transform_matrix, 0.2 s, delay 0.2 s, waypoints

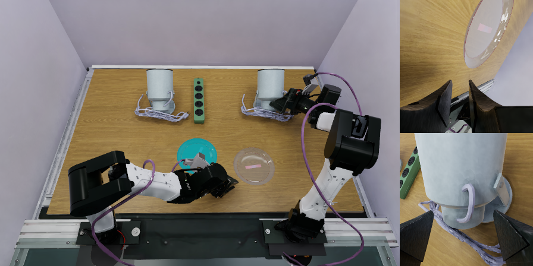R 482 -318 93, 76 59 -28, 41 -77 -49, 82. L 157 -109 44, 49 -58 -65, 43 -49 76, 22. Camera -140 16 854, 53 -1 -85, -1 -100 1
right matrix: 0.502 0.413 0.760 0.482 -0.254 -0.770 0.586 -0.318 0.827 -0.487 -0.282 0.093; gripper: 0.082
left matrix: 0.759 0.427 0.491 0.157 0.650 -0.489 -0.581 -0.109 -0.008 0.761 -0.649 0.044; gripper: 0.022

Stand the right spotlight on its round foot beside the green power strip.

right matrix: 0.510 0.408 0.757 0.483 -0.254 -0.770 0.585 -0.316 0.822 -0.491 -0.289 0.089; gripper: 0.083
left matrix: 0.756 0.427 0.497 0.157 0.655 -0.491 -0.574 -0.109 -0.001 0.759 -0.651 0.044
